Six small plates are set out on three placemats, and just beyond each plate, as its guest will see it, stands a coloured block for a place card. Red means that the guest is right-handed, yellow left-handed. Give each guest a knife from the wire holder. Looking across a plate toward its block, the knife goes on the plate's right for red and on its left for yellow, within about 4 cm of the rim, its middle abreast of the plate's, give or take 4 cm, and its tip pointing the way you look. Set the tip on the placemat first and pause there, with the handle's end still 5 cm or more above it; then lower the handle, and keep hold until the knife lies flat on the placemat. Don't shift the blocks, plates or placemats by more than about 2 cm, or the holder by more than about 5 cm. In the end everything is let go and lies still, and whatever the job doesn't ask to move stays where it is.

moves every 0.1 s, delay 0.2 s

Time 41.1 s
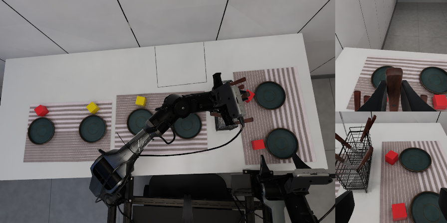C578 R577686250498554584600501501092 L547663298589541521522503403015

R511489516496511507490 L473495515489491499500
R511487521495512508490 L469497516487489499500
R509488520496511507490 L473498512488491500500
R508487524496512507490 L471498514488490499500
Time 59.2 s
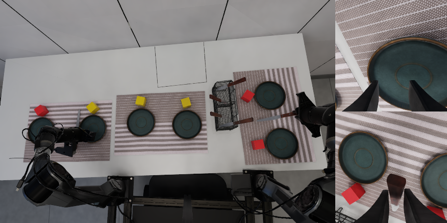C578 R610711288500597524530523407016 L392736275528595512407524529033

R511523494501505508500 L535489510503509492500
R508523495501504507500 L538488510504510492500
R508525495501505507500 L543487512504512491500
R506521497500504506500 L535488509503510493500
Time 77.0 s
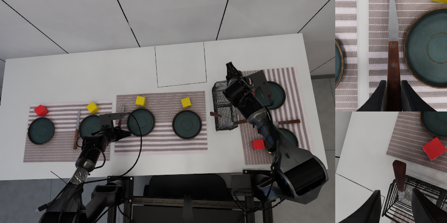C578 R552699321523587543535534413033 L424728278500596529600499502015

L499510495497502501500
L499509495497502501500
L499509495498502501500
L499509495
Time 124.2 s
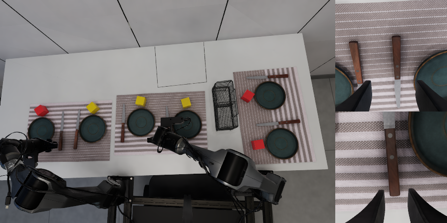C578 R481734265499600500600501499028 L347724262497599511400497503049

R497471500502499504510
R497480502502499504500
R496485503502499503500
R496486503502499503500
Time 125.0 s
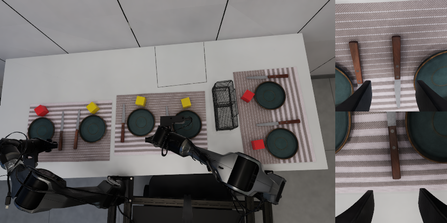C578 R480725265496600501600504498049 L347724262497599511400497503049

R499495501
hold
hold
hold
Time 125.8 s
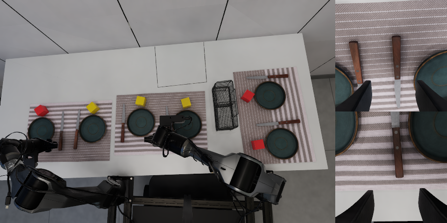C578 R479723265494600502600506498050 L347724262497599511400497503049

hold
hold
hold
hold
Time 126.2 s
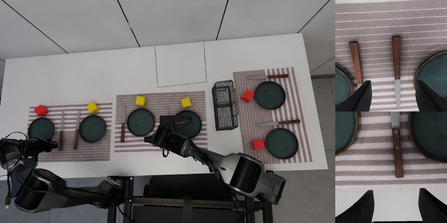C578 R479723265494600502600506498050 L347724262497599511400497503049

hold
hold
hold
hold
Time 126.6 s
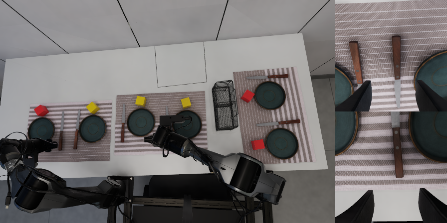C578 R479723265494600502600506498050 L347724262497599511400497503049

done
